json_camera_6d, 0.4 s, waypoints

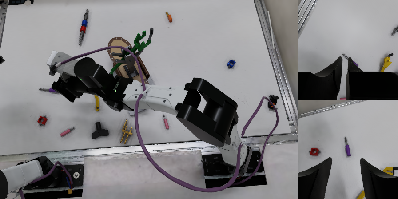R -282 -55 717, -92 -19 34, 30 -90 32, 54. L -460 -120 678, -27 -35 90, 80 -60 1, 12. Camera 804, -1 -33 -94
{"right": {"position": [-0.282, -0.055, 0.717], "rotation": [-0.245, -0.395, -0.885, 0.300, -0.899, 0.318], "gripper": 0.054}, "left": {"position": [-0.460, -0.120, 0.678], "rotation": [-0.536, -0.718, -0.444, 0.799, -0.601, 0.007], "gripper": 0.012}}

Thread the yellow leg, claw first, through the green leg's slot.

{"right": {"position": [-0.282, -0.055, 0.717], "rotation": [-0.245, -0.395, -0.885, 0.301, -0.899, 0.318], "gripper": 0.054}, "left": {"position": [-0.409, -0.094, 0.735], "rotation": [-0.914, -0.399, -0.067, 0.395, -0.916, 0.062], "gripper": 0.036}}
